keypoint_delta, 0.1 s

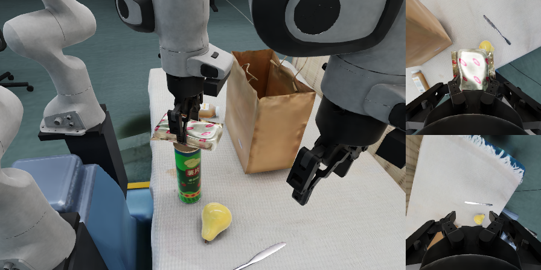R 176 318 256, -1 100 -1, -82 -1 -57, 85. L -32 391 473, 0 100 1, -34 1 -94, 64. Camera 636, 0 65 76, 100 0 0

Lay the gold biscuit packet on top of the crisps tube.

R500500500504500503496500498 L500501501507500522491501476
